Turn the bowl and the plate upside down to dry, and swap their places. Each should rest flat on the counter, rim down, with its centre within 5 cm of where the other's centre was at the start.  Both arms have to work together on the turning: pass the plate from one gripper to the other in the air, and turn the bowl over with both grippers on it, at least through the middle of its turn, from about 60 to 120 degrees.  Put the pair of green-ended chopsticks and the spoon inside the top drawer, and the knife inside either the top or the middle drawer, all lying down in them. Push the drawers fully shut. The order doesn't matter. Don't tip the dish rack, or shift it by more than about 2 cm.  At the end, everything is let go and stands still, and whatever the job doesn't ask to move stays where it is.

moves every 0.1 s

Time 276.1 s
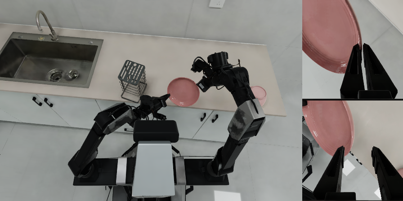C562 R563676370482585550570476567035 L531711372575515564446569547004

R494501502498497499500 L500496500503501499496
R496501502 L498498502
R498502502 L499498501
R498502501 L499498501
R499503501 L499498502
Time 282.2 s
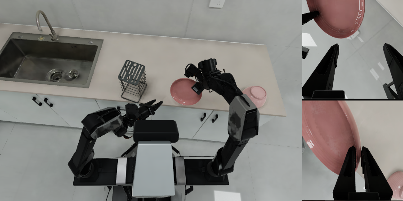C562 R565692378493583555565462566006 L515707358576512564447569550059

R530503518509497490495 L480501486
R532502520510496489495 L492503495
R527502516508498491495 L498504500
R527502516508498492495 L499504500
R529503518509496490495 L499505500
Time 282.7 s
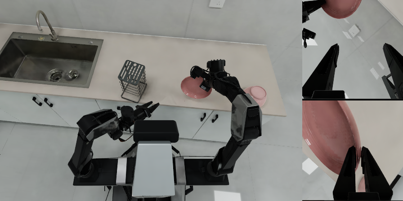C562 R578694388502575567551442563006 L511705355576511564447569550059

R528502516508498491495 L498505500
R528503516508498491495 L498505500
R529503519509496490495 L499504500
R527504516508497492495 L499504500
R527506516507497492495 L499505500
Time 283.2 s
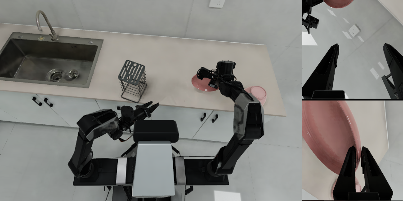C562 R592695396510563577535425557006 L511705355576511564447569550059

R529506519508496490495 L499505500
R527506517507498491495 L499505500
R527507516508497491495 L499505500
R528507518509495489495 L499505500
R525507514507498492495 L499504500
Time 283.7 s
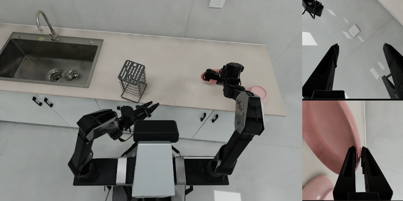C562 R605698405515549586516413547006 L511705355576511564447569550059

R520509507507499494495 L499505500
R518509503510497493495 L499504500
R512512491511498494495 L499504500
R506514482511500496495 L499504500
R498515479508499498495 L499503500
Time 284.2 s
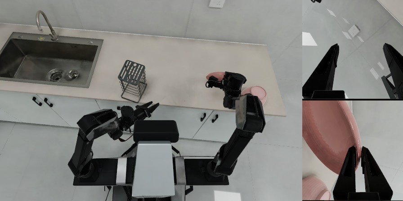C562 R611703402517532593506405531006 L511706355576512564447569549059

R496513480507499499495 L499503500
R497510484506500499495
R497510488505500499495
R497510485501499500514
R496510481499499500505
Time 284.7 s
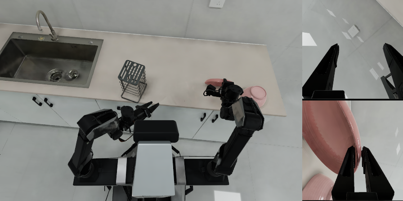C562 R609709395516525595504403525011 L511706355576512564447569549059

R496509478498500500506
R496510476
R495515475496500501506
R495521475492500502505
R496523477489500502511
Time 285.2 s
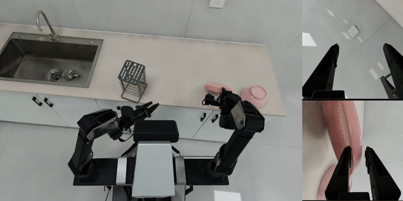C562 R607717383516534593505406534020 L511706355576512564447569549059

R497524479489500502509
R497526484487500503515
R497529487484500503511
R498526492485500503515
R500522496487500503511
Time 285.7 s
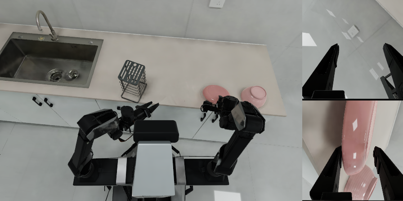C562 R606732376514558580509419557043 L511706355576512564447569549059

R500519499489500503512
R500518501490501502507
R498514488493500502500
R495511474495500502500
R494498469497500501500
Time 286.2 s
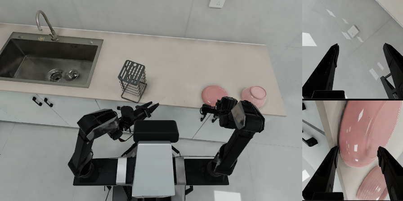C562 R605739370512569571511428568051 L511706355576512564447569549059

R495484473
R496472479
R496469482
R497472487
R498475491
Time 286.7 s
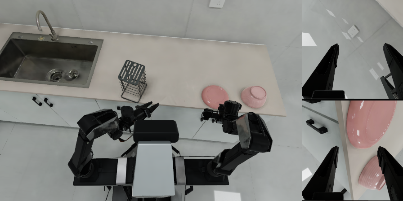C562 R603730359512570570511429569051 L511706355576512564447569549059

R499479493
R499481495
R499484496
R499487497
R499489498
